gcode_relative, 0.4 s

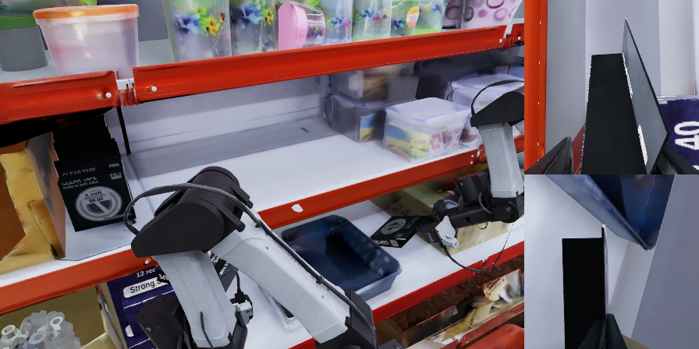R 342 -183 129, 69 48 -55, 46 30 84, 2. L 305 449 237, 87 -48 -4, -5 0 -100, 50. Camera -257 573 758, 81 -37 -45, -43 -90 -4

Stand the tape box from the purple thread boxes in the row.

T1 G91 G1 X0.0 Y0.0 Z0.0 A0.0 B0.0 C0.0 S0.0
T2 G91 G1 X-0.5 Y0.5 Z0.3 A0.2 B-0.3 C0.3 S20.9
